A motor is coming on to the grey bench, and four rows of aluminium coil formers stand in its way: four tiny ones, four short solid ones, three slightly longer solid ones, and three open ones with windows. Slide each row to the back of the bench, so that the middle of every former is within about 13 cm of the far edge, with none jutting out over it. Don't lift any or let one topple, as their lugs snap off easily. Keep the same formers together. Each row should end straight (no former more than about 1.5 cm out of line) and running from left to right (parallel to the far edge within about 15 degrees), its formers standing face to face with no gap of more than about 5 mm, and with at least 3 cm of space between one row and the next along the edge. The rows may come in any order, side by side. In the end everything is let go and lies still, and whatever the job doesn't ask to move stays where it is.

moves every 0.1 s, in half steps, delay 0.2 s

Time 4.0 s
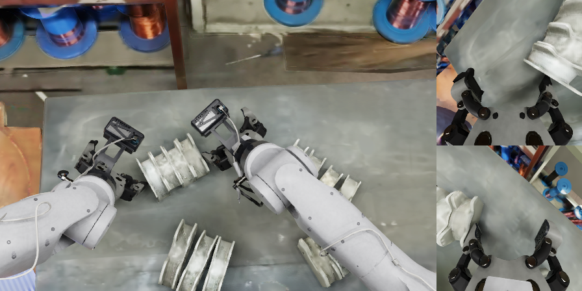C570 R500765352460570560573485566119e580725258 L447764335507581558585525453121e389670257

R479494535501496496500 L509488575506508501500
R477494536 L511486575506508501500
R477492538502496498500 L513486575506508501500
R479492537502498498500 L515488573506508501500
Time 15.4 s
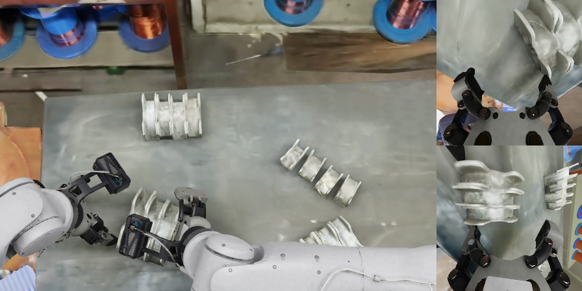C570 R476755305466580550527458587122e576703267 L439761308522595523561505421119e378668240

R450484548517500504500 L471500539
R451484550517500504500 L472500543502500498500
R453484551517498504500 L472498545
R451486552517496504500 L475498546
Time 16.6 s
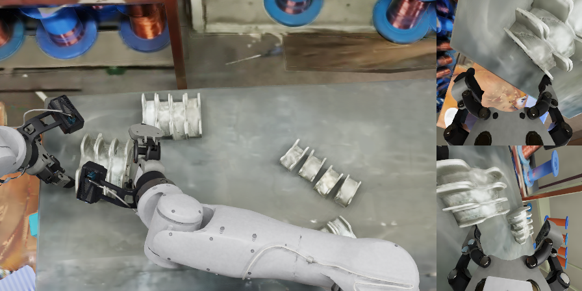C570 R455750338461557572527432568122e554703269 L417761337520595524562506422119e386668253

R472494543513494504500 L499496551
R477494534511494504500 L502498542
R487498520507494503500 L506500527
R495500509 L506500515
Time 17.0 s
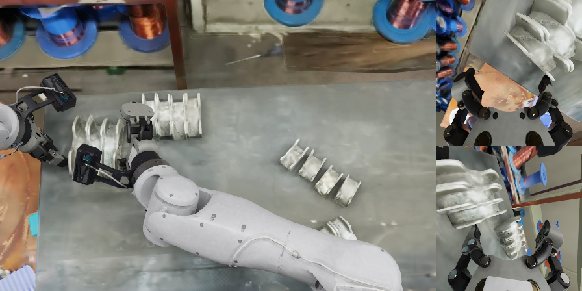C570 R451748349456548576526426562122e549704268 L413761347520595524563506422119e392670260

R506502501 L497500507
R518502501 L486502502
R516502502 L488502502
R508500503 L496502501
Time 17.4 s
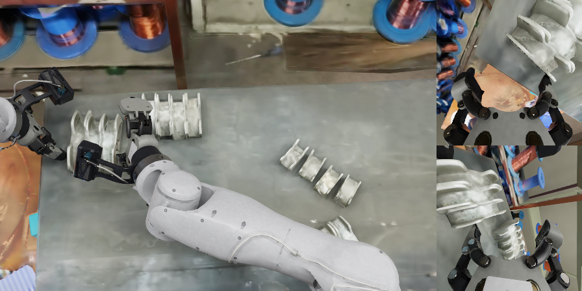C570 R451748350454547576526426562122e549704268 L412761350521595524562506422120e394671262

hold
hold
hold
hold
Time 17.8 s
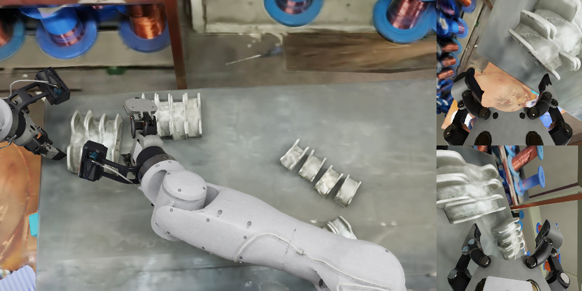C570 R453749351454547576526426562122e551704268 L410761350521595525562506422120e394671262

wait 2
R499498496504504499500 L502500498
R501496490506508497500 L503500495
R495498481504510497500 L503498495
R493498479504510497500 L501498496
R491498481504508497500 L503498495
R489498483504506497500 L503498495502498502500
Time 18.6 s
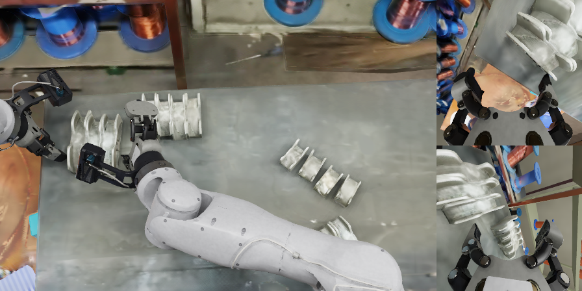C570 R453748349460544580529423557122e549704268 L412761349522594524562506422120e393671261

R486498490 L508496497
R485498492 L510496497
R488498498 L512496498
R486496498 L516496498
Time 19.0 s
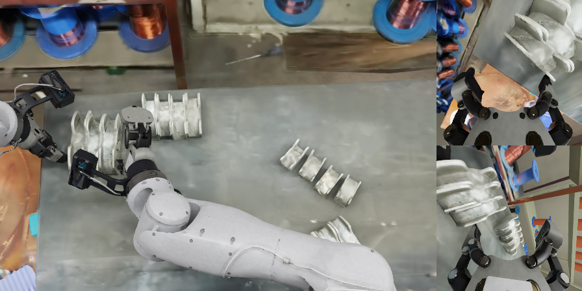C570 R452747347464543583530421554122e547704267 L412761349521594526563507423120e393670260

R485496506502498502500 L515496506
R486496512503496504500 L514496514
R486496516505492505500 L515496520
R487496518505492505500e499516496 L517496522
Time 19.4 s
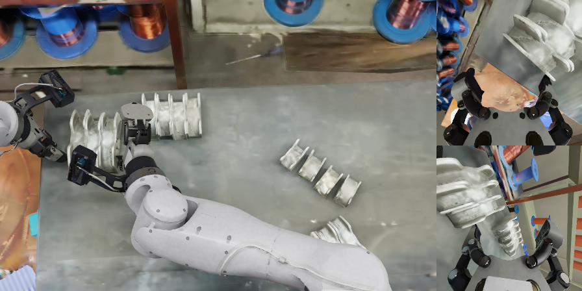C570 R451747349465543583530421553122e545704267 L412761349519595526564508423120e393670261

R494500511503494504500 L515498516
R500504502 L509498509
R510504497 L499498504
R518504497 L488498504
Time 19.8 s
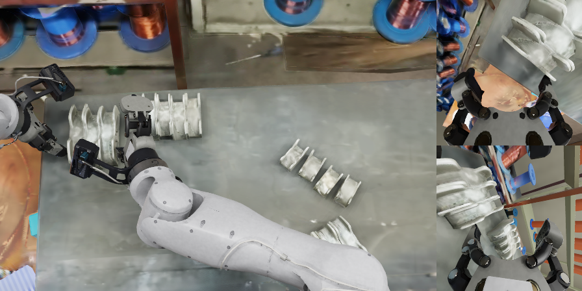C570 R451747353461539583530420552121e546706267 L412761352520595525563508423120e395671263

R516502502 L488500504
R508500503 L494500501
hold
hold
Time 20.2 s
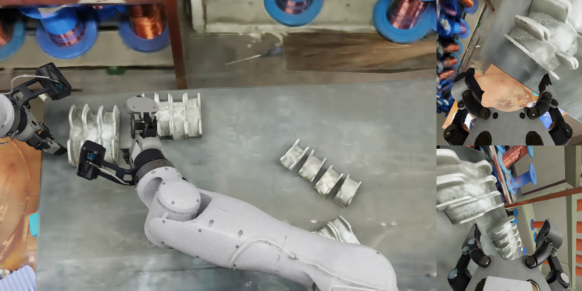C570 R453748352460539583530420553121e549706267 L411761353521594526563507423120e395672263

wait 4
R521494495 L500476500
R543488490498504500500 L500454500
R581486488496510499500 L521434503504500499500
R600486481496510499500 L541428504
R614492479494512499500 L578450505506502497500
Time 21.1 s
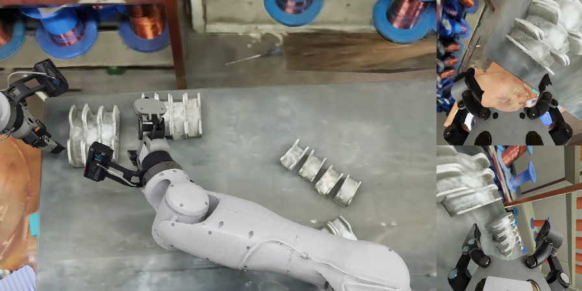C570 R459746351461540583531421553121e555705268 L411755352521594526563507423120e395670262

R620496478494512501500 L602474507508502497500
R620500476494512501500 L619492499508506497500
R624504478494514499500 L615494501508506497500
R622504476494512499500 L613496501508506497500
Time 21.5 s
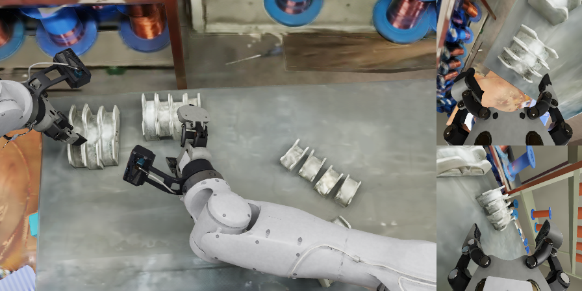C570 R481744346468543584535423553121e574703267 L426747353522593530563510423120e396664261

R622506476492512499500 L615496501508506497500
R624506476492514499500 L617498499506506497500
R624506476494514499500 L615500499506504497500
R623506474494512499500e586502441 L615506499508504497500e538510527
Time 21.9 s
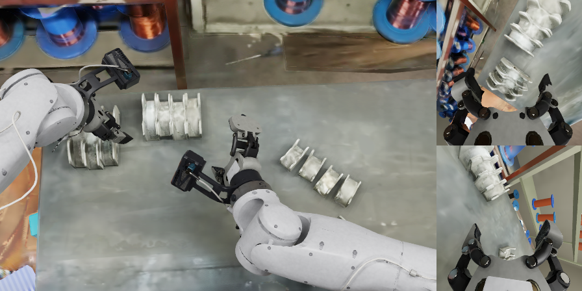C570 R504744341475547585539425553121e593701261 L449746354525590535561513422120e402662265

R623506474492514499500e583502433 L615510499508506497500e543514528
R623506474492514499500 L615518497506506497500
R623506472494512499500 L613522497506506497500
R623504474494512499500 L611524500506504497500
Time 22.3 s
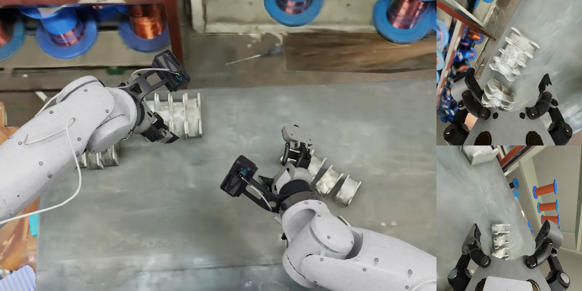C570 R528745336482551584544427553121e609700250 L471746355528588539560516422120e410663270

R623506474492514499500 L609526500506504497500
R623504474492514501500 L611526500506504497500
R623504472494514501500 L611526500506504497500
R618502474494514499500 L607520500506504497500
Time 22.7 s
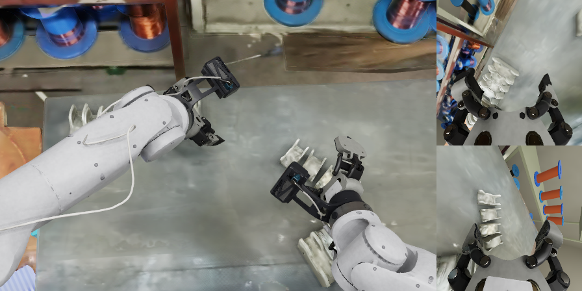C570 R551746330489555583548430553121e622698234 L493751355530585543558519421120e423667275

R611504473494512499500 L603516499506504497500
R588500481496510501500 L581510500506504497500
R568502484496508501500 L563506499
R535500491 L531502502
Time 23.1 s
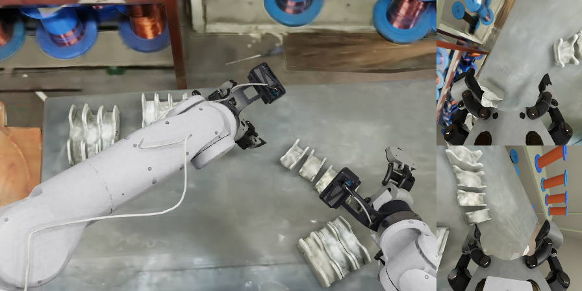C570 R573746325495558581552432552121e629696219 L513754355533583546556521420120e436671279

R514500496 L512502498
hold
hold
hold
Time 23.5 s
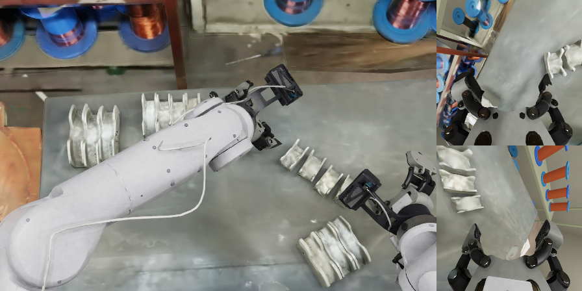C570 R579746324497559581553432551121e630695213 L519754355534582546556522420120e441673279

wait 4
R500508502 L504506501506506499500
R498514502500502502500 L508510503512512498500
R498532502 L512526500514518500500
R496548503 L514536500516520500500
R489546508 L519538489510514501500
R482538513498502500500 L523534480504508501500e522502499
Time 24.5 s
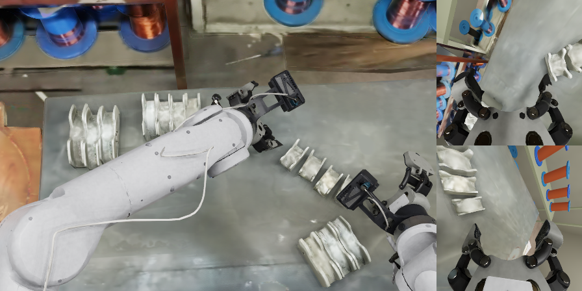C570 R579749325497558581554433550121e630696215 L521757357539577550549529418120e441674279

R476520516 L525516480e526492498
R476512516 L522506483
R480506515 L520498487
R484506513 L520500485
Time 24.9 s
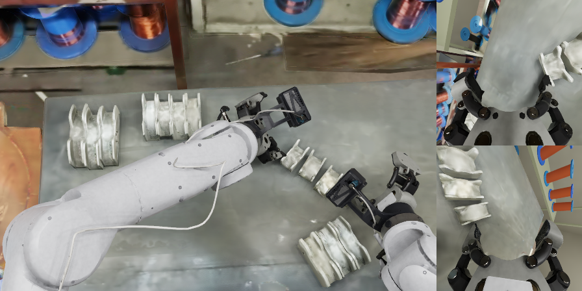C570 R575755327498559581555433550121e628698220 L526762353541576551545532416120e444675279

R487504510 L516500487
R489502508 L517500489
R491498507 L515498490e516486496
R491496507 L513498490e518484495
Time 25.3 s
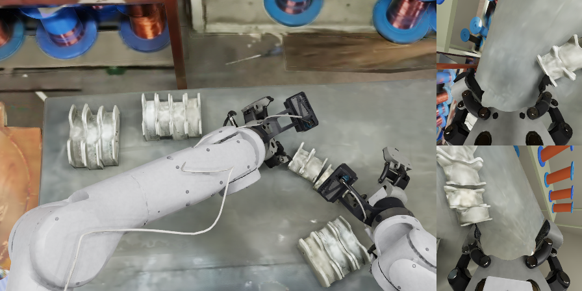C570 R572756329498559581554433551121e627698224 L528763351541575551545532416120e446675279

R490494512 L507496495
R486494516502498502500 L506498497
R482494527505494503500 L500498502502502500500
R477494536505492503500 L493496509502500500500
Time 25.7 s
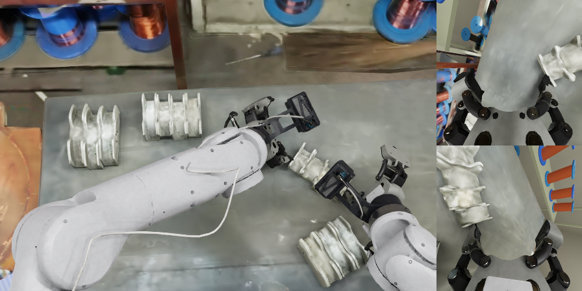C570 R571756331499560580555433551121e626699226 L528762352540575552545533417120e448673279

R470494543505492503500 L486496514502500500500
R465494550507490505500 L483496519502500500500
R464494554507490505500 L481496521504498501500e504492497
R464496554505490505500 L483496521e506490497
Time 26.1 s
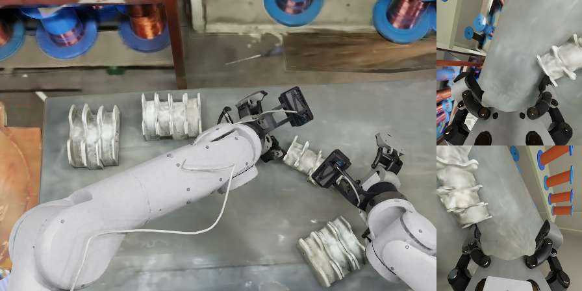C570 R569756338495558581554433551121e624699230 L524762356538575554546535419120e447673279

R460496556505490505500 L483494523504498501500
R458496557507488505500 L481494523504498501500
R454496559507488505500 L481494523505498503500
R452496560505488507500 L479494525505498503500
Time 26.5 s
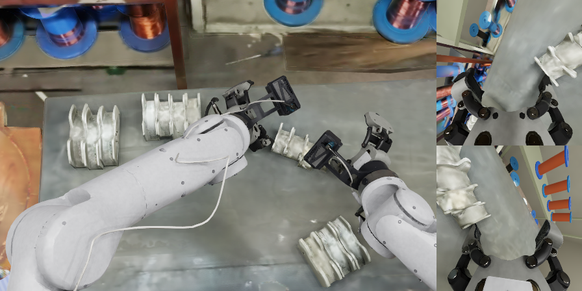C570 R564756349489555583553433552121e620701237 L518761362534574558548539422120e447672278

R451496562505486507500 L478496528504498501500
R449496562505486507500 L480496527504498501500
R446496561505488507500 L478494528504498501500
R446498561505488505500 L478494528504498501500
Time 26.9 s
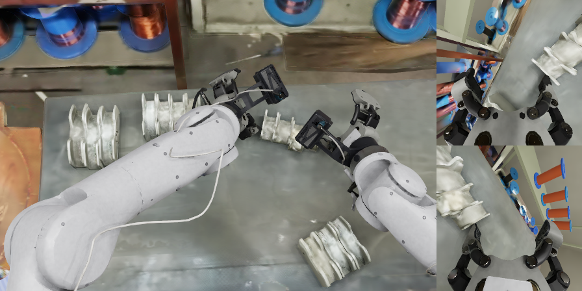C570 R559756361481552583551432553121e613702245 L511760368530573562550544425120e447673279

R444498557505486505500 L478496528505496503500
R444498557505486507500 L480496527505496503500
R452500546503490506500 L489496520
R459500534503492504500 L496496515502500502500
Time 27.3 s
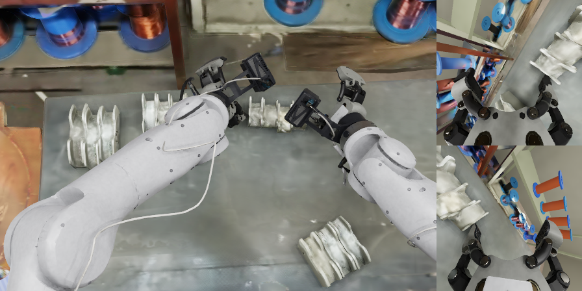C570 R552756373474548584549432555121e605704253 L504759375525571566552548429120e446674279

R472500518501492504500 L497498507e512496498
R485502506 L498500500e508490497
R500502500 L491500495
R512502500 L481502497
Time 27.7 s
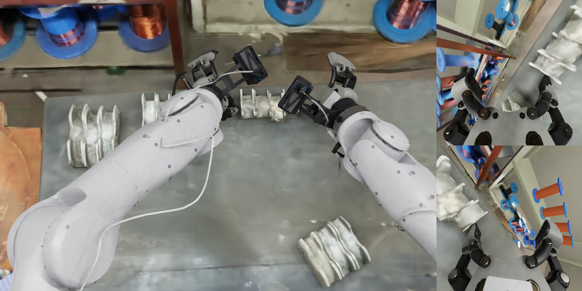C570 R548756380470547583548433556121e598705257 L500759378523570567552550431120e447675279

R514502500 L486500498
R512502500 L490498501
hold
hold
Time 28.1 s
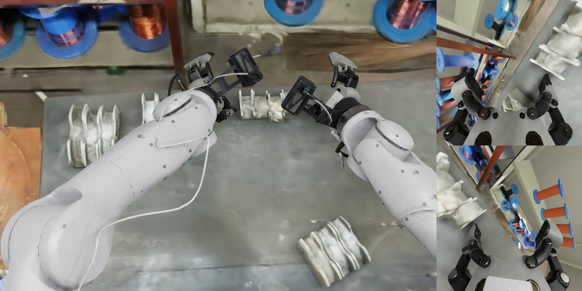C570 R549756380468547582548433557121e599705257 L498760377523571567551549430120e446674279

hold
R504482489 L498476500
R509464478500500502500 L500454500
R519440463499498506500 L508430483
R529432447497496507500 L516422461498500498500
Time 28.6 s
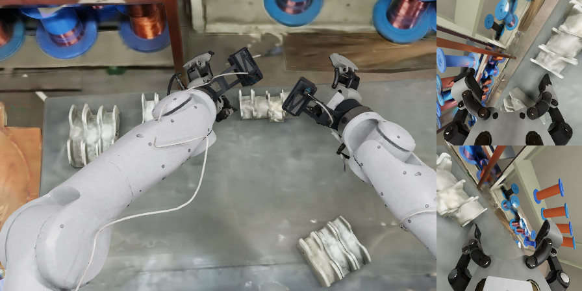C570 R549754378468547582548433557121e601704255 L498757377524571567551550430120e445671278

R537448434497496507500 L530448429495502497500
R539470425497496508500 L537476408495502497500
R541494419495496509500 L542502389492504497500
R540502417495496509500 L542502389492504497500
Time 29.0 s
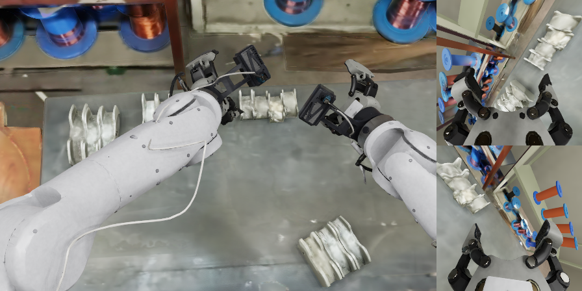C570 R554743367462547580550437560121e612700246 L502746368524571566552548429120e442659275

R538508417495496509500 L542500389492504497500
R538508417494496511500 L542502391493504497500e486480490
R538508416494496511500 L542502391493504497500e489486492
R540508417495496509500 L544504388492504497500
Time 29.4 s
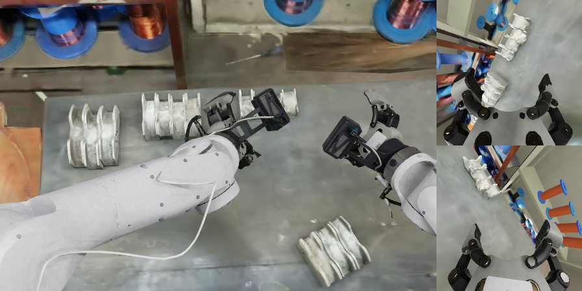C570 R560743350456546577552443564121e623698232 L510746346527574562552543426120e440652272

R540510415493496509500 L544502388492504497500
R540512415493496509500 L544502388492504497500
R540510415493496509500 L544504386492504499500
R540512417493496509500 L544504388494506499500
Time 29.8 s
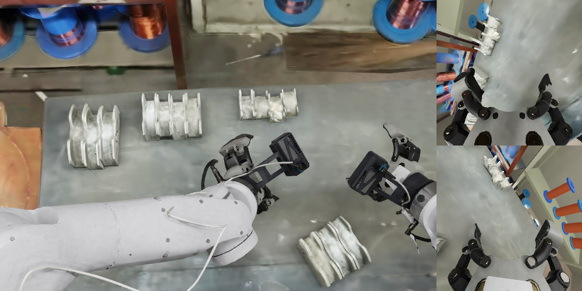C570 R567743333449546573553449568121e629697216 L518747324529576558552538424120e439649270

R537510422495498509500 L543504393494506499500e521506503
R535510424495498507500 L541504397493504497500
R527508439495498507500 L534506416493504497500
R524508456 L527506435494504499500
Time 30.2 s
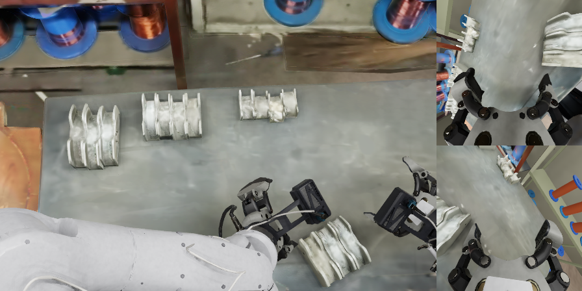C570 R573744317444544570554455572121e632695201 L525747303531578554551535421120e443649270

R513506476 L513502468
R504506489 L506502485e509492495
Le505492495
hold
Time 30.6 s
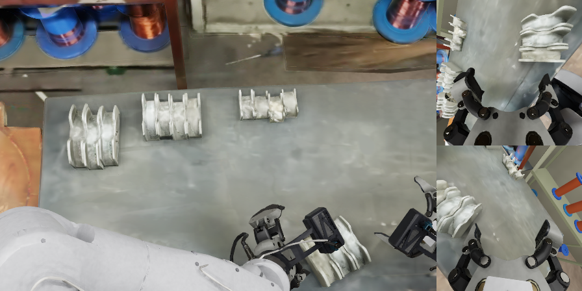C570 R577745310442544569554458572121e632693193 L529748293532580551550532420120e446650270

hold
hold
hold
hold
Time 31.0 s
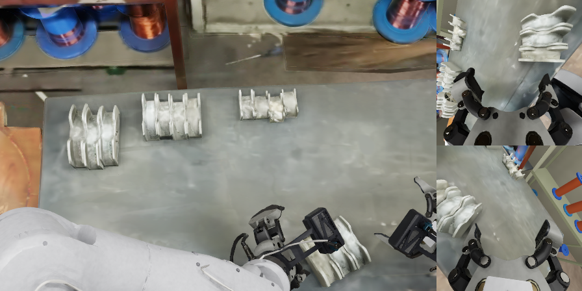C570 R577745310442544569554458573121e632693193 L530748293532580551550532420120e447650270

hold
R498522500496500503500 L504522501
R496544499494500503500 L507544503498502500500
R489562496494500501500 L511560506
R483568492496500501500 L516566512
R480546489 L518544510e535520503
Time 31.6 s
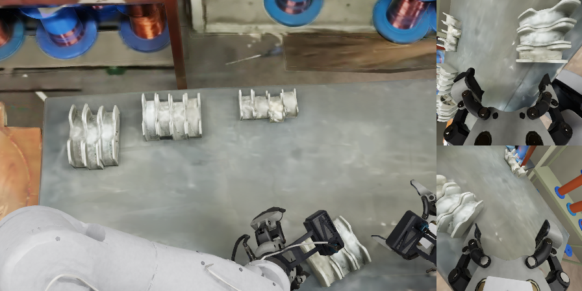C570 R576751309442545568555460573121e632694195 L531754293533580551549531419120e449652271

R482522488 L516520510e529502494
R485506492 L516502512
R487506492 L512502512
R489504494 L511498508
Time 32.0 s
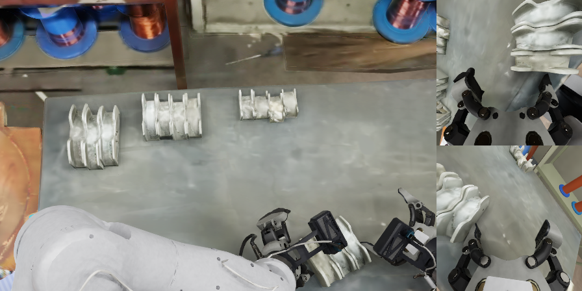C570 R573758308442545568555461574121e632695197 L534761294532580550549531418120e455657272

R487502494 L509496507
R488500498 L510492513
R488500502 L511490519504502497500e511488490
R492500513498500500500 L513486532508502497500e511488490
